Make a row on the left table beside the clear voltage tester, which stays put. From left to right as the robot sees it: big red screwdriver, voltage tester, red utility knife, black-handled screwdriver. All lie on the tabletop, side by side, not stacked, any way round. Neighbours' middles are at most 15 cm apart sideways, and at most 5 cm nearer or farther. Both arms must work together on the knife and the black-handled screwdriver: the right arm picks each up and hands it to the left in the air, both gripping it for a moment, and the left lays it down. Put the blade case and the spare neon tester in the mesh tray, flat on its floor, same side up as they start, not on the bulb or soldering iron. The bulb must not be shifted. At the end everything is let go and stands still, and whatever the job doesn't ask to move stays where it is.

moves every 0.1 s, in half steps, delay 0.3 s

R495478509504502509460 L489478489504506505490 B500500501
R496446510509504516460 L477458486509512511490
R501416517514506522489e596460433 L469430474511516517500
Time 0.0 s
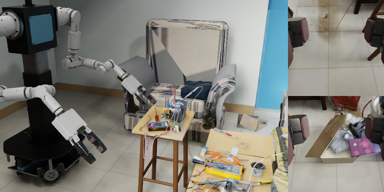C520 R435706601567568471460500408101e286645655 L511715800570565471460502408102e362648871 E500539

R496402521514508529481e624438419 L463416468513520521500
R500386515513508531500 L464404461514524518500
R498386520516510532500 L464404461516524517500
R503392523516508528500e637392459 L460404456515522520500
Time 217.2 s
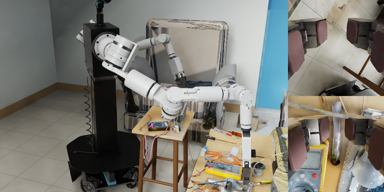C520 R622731580510599496469499405036e529622587 L575701830531590469519462409040e463628873 E500539

hold
hold
hold
R498502499500500500506
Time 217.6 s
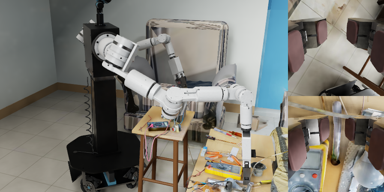C520 R622731580510599496469499405032e529622587 L575701830531590469519462409040e463628873 E500539

hold
hold
R500500500500500500508
hold
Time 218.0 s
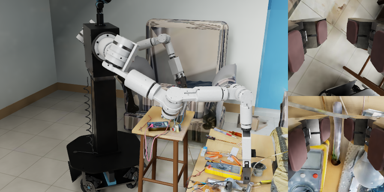C520 R623730580511599496469499405026e529622587 L575701830531590469519462409040e463628873 E500539

hold
R500500500500500500507
hold
hold
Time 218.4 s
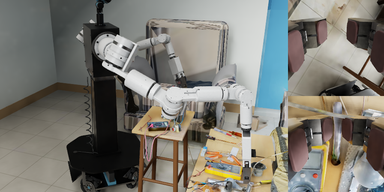C520 R623730580511599496469499405036e529622587 L575701830531590469519462409040e463628873 E500539

R500502500500500500505
hold
hold
hold
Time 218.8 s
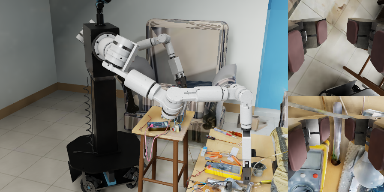C520 R623730580511599496469499405036e529622587 L575701830531590469519462409040e463628873 E500539

hold
hold
hold
R500500500500500500505
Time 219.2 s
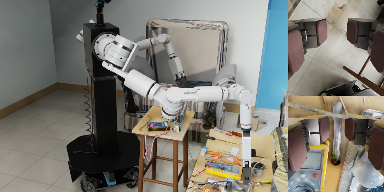C520 R623730580511599496469499405029e529622587 L575701830531590469519462409040e463628873 E500539

hold
hold
R500500500500500500507
hold
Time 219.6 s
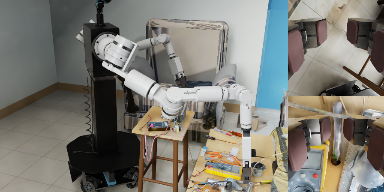C520 R623730580511599496469499405028e529622587 L575701830531590469519462409040e463628873 E500539

hold
R500502500500500500506
hold
hold
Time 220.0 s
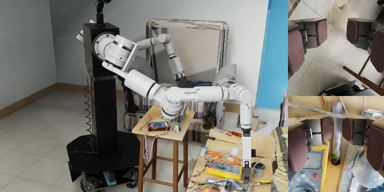C520 R623730580511599496469499405035e529622587 L575701830531590469519462409040e463628873 E500539

hold
hold
hold
hold
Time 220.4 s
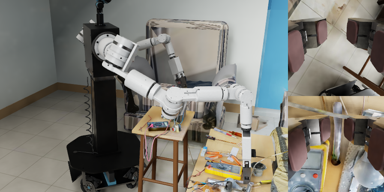C520 R623730580511599496469499405037e529622587 L575701830531590469519462409040e463628873 E500539

R500500500500500500506
hold
hold
R501500498500500500508
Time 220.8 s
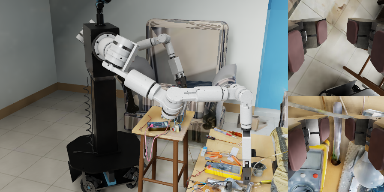C520 R623730580511599496469499405033e529622587 L575701830531590469519462409040e463628873 E500539

R500502500
R499506502
R500506500500500500506
R500504500
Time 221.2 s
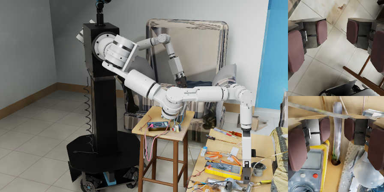C520 R623730580511599496469499405026e529622587 L575701830531590469519462409040e463628873 E500539

R499506502
R500506500500498500505
R500506500
R499506502
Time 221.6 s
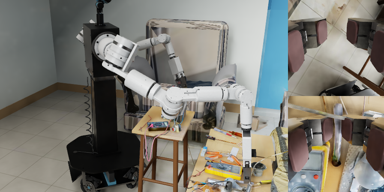C520 R623731580511599496469500405035e529622587 L575701830531590469519462409040e463628873 E500539

R499506502
R500506500
R499506502
R499504502
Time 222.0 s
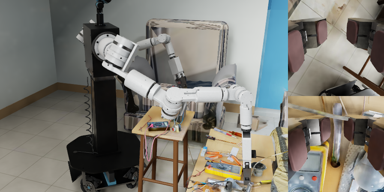C520 R623732580511599496469500405033e529622587 L575701830531590469519462409040e464628873 E500539

R500504500
R500504500e496496492
R500504500e496496492
R499502496
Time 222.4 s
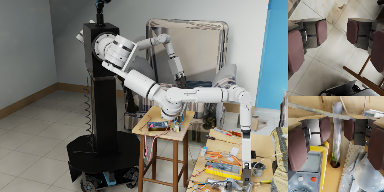C520 R623732580511599496469500405027e529622587 L575701830531590469519462409040e464628873 E500539

R500502500
R500504500
R500504500
R500500500
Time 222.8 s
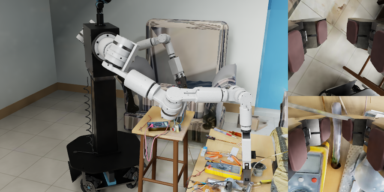C520 R623733580511599496469500405030e529622587 L575701830531590469519462409040e464628873 E500539

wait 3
R500502500500500500491
R500504500500500500491
R500504500
R500504500
R500504500
R500504500
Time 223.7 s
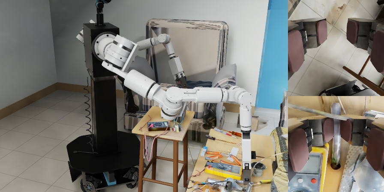C520 R623733580511599496469500405022e529622587 L575701830531590469519462409040e464628873 E500539

R499504502
hold
R498504499500500500493
R498504499500500500493
R496506501
hold
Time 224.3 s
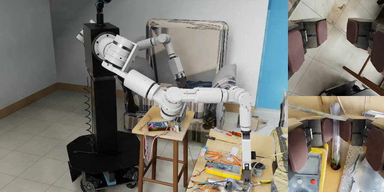C520 R623733579512599496469500405018e528622587 L576701829531590469519462409040e464628873 E500539

R501502498
R502504501
R500504500500500500507
hold
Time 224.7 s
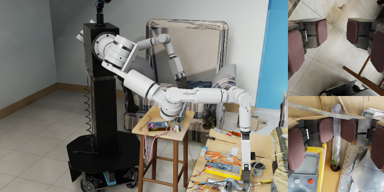C520 R622734579511599496469500405013e528622587 L576701829531590469519462409040e464628873 E500539

hold
hold
hold
hold
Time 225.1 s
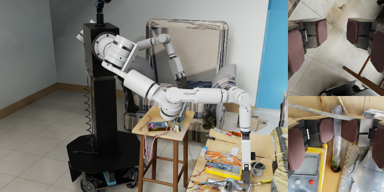C520 R623734579511599496469500405015e528622587 L576701829531590469519462409040e464628873 E500539

R500500500
R500498500
R500496500
R500494500
R500490500
R503486499
R504482495
R504480493
R502482494
R501484496
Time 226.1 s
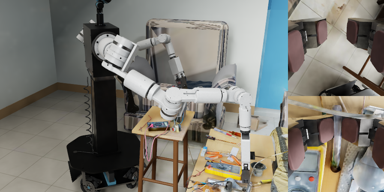C520 R622732579511599496469499405015e528622586 L576701829531590469519462409040e464628873 E500539

R501490498
hold
hold
hold
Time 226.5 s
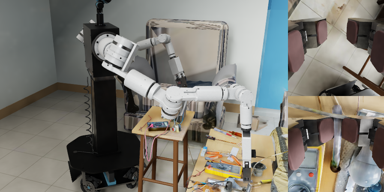C520 R622729578511599496469499405015e529620586 L576701829531590469519462409040e464628873 E500539

R500482500
R501466498
R501446496500502500500
R499434497500504500500
R488446504501528498500
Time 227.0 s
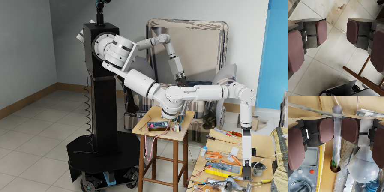C520 R622726578510599496469499405015e529619585 L576701829531590469519462409040e464628873 E500539

R476464509501550498500
R466482512500560500500
R461492515502568501500e494526506
R459496516502570501500e496530513
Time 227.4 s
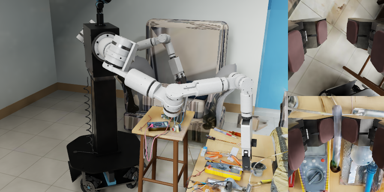C520 R620714579510599494450500414015e528618583 L576701829531590469519462409040e464628873 E500539

R461498521502572501500
R462498519501572503500
R461498516501570503500
R461498515499572502500
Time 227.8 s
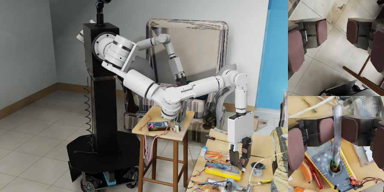C520 R611712581505599491412500453015e526621583 L576701829531590469519462409040e464628873 E500539

R462498513499572502500
R462500513499572502500
R463502511499572502500e503524522
R465502511501572503500e503524524
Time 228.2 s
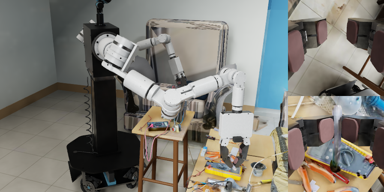C520 R602712584498599490400499508015e527625586 L576701829531590469519462409040e464628873 E500539

R465504516501572503500
R467504510501572503500
R470502509501572503500
R474502508501572503500
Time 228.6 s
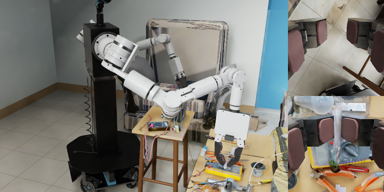C520 R595712586491599492420497560015e527628590 L576701829531590469519462409040e464628873 E500539

R478502509502572501500
R480500508502574501500
R482500509502574501500e494522513
R487500508502568501500e493524515
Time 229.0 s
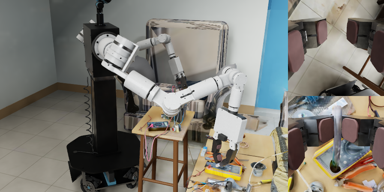C520 R589712588487599500464496593015e527631591 L575701829531590469519462409040e464628873 E500539

R489502513502564501500
R491512508502554501500
R492524504502542501500
R494534500500524500500
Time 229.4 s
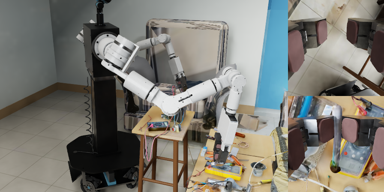C520 R586712589488599507517495598015e525635593 L575701829531590469519462409040e464628873 E500539

R496536499500506500500
R496522499
R498506499
hold
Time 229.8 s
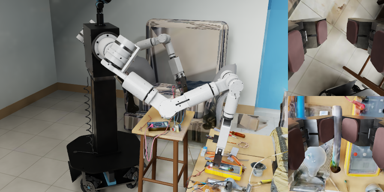C520 R585718590490599510536495593015e522638593 L575701829531590469519462409040e464628873 E500539

hold
R498512499
R496522499
R494522498
R494516498
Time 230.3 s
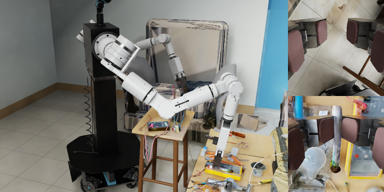C520 R585719590490599510536495593015e521639593 L575701829531590469519462409040e464628873 E500539

R496516499
R496516499498502499500
R496516499
R498514499
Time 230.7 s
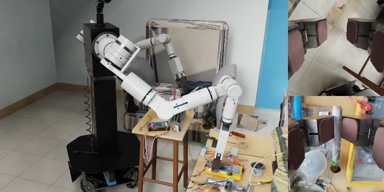C520 R584723590490599510536495593015e520641593 L575701829531590469519462409040e464628873 E500539

R498514499
R498512499
R498512499
R500510500
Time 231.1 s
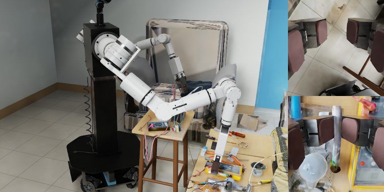C520 R583726589490599509537495593015e518642593 L575701829531590469519462409040e464628873 E500539

R500506500
R500506500
R500508500
R498508499
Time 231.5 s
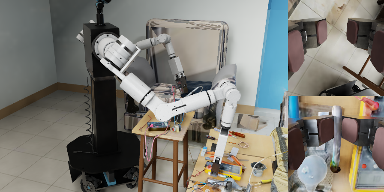C520 R583728589490599509537495593015e518643593 L575701829531590469519462409040e464628873 E500539

R499506497
R500506500
R500506500
R498506499
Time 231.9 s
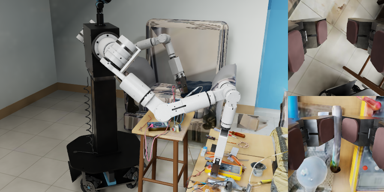C520 R583729589490599509537495593015e518643593 L575701829531590469519462409040e464628873 E500539

hold
R500502500
R500504500
R501506498
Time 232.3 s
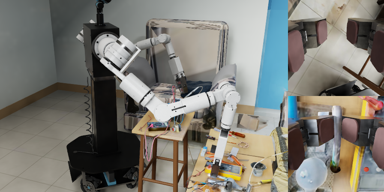C520 R583730589490599509537495593015e517644593 L575701829531590469519462409040e464628873 E500539

R500506500
R500506500
R500506500
R500506500
R500500500 B500500500
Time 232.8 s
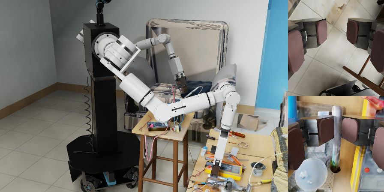C520 R583731589490599509536495593015e517644593 L576701829531590469519462409040e464628873 E500539

R500500500
R502496501
R500494500
hold
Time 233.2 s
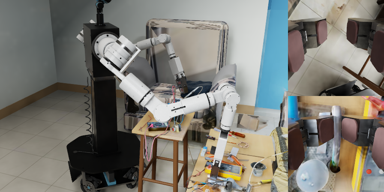C520 R583731589490599509537495593015e517644593 L576701829531590469519462409040e464628873 E500539

hold
hold
hold
R500502500
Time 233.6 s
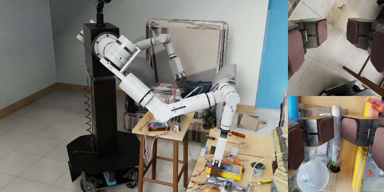C520 R582731589489599509537495593015e517644593 L576701829531590469519462409040e464628873 E500539

R502502501
R502502501500502500500
hold
R502504501
R502504501500502500500
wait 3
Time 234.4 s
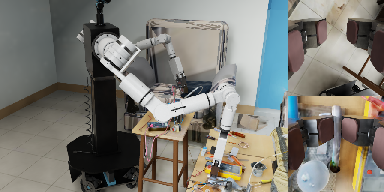C520 R582731589489599509538496592015e517644593 L576701829531590469519462409040e464628873 E500539

hold
hold
R500502500
R500504500
R500504500
R500504500
R500504500500502500510
R500502500500502500510
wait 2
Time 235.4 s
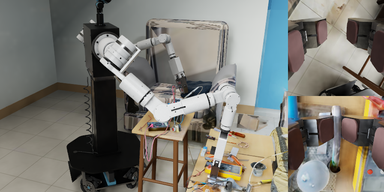C520 R583732589490599509539495592020e517644593 L576701829531590469519462409040e464628873 E500539

hold
hold
hold
hold
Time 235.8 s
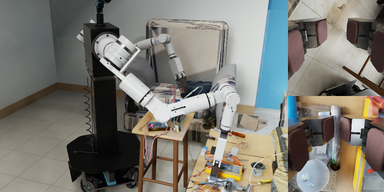C520 R583732589490599509539495592022e517644593 L576701829531590469519462409040e464628873 E500539

hold
hold
hold
hold
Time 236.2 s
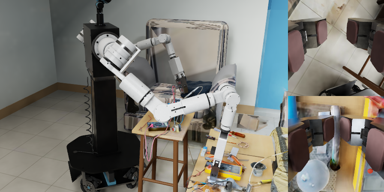C520 R583732589490599509539495592021e517644593 L576701829531590469519462409040e464628873 E500539

hold
hold
hold
hold
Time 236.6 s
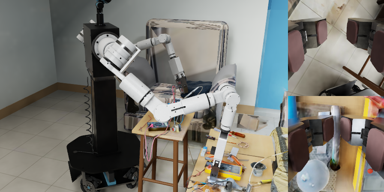C520 R583732589490599509539495592021e517644593 L576701829531590469519462409040e464628873 E500539

hold
hold
hold
hold
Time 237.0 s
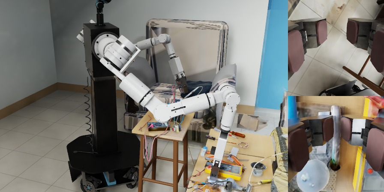C520 R583732589490599509539495592022e517644593 L576701829531590469519462409040e464628873 E500539

hold
hold
hold
hold
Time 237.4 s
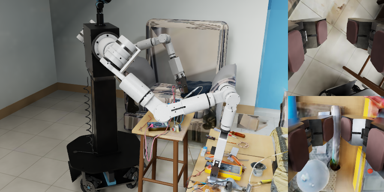C520 R583732589490599509539495592022e517644593 L576701829531590469519462409040e464628873 E500539

hold
hold
hold
hold
